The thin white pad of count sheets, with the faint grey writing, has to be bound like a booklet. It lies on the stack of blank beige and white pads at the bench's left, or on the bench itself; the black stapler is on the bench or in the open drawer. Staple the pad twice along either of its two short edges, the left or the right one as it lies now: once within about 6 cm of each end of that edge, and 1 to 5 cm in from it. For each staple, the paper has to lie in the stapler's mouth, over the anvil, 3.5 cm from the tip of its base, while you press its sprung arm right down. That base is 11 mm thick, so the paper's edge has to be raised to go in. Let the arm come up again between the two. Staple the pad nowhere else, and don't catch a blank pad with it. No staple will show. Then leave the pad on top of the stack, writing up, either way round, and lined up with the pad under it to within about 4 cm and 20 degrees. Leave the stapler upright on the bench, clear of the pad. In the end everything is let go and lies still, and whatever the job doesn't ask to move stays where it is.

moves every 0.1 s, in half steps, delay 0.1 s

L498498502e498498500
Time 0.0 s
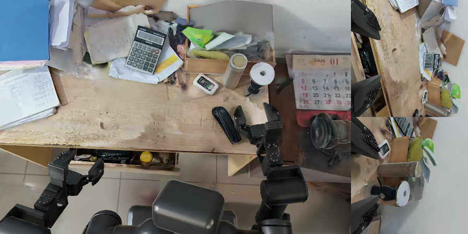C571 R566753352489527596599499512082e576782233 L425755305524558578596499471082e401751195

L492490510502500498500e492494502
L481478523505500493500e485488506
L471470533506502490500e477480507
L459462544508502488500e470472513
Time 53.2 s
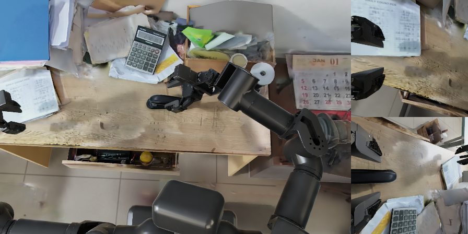C571 R488764359430571508511500599070e591715298 L355768339530594518533508406050e375708252

R502490498 L497488497
L498498498
hold
hold
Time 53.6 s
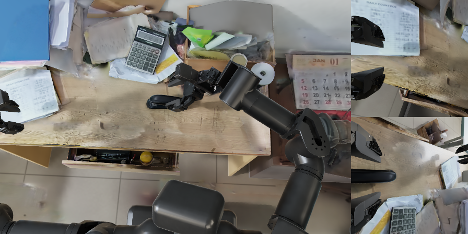C571 R488763359430571508511500599070e592714298 L355766339530594519533508406050e375708251

hold
hold
hold
hold
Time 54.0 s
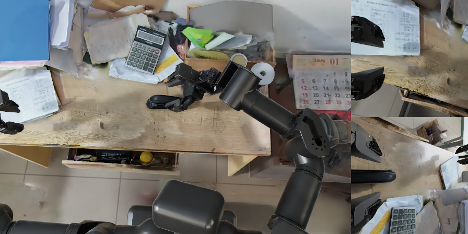C571 R488762359430571508511500599070e592714297 L355766339530594519533508406050e375708251

hold
hold
hold
hold
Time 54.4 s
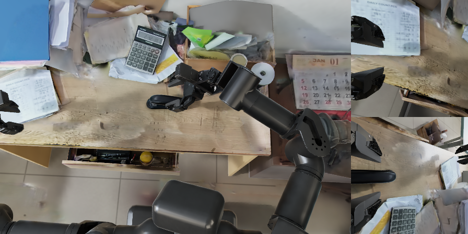C571 R488762359430571508511500599070e592714297 L355766339530594519533509406050e375708251

hold
hold
hold
hold
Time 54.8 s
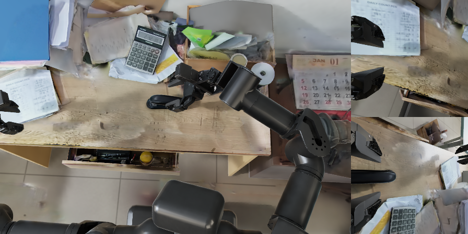C571 R488762359430571508511500599070e592714297 L355766339530594519533509406050e375708251

done
